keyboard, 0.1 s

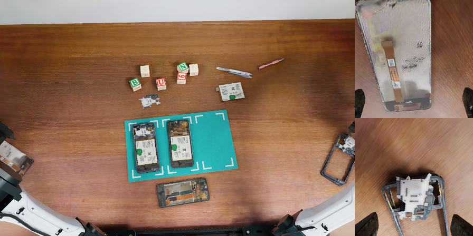R 565 844 252, 0 100 0, 70 0 -72, 66. L -510 849 216, 5 100 -1, 56 -2 83, 88. Camera 907, 1 94 35, 100 -1 0

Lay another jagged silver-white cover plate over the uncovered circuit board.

R> x1 L> a1 f2
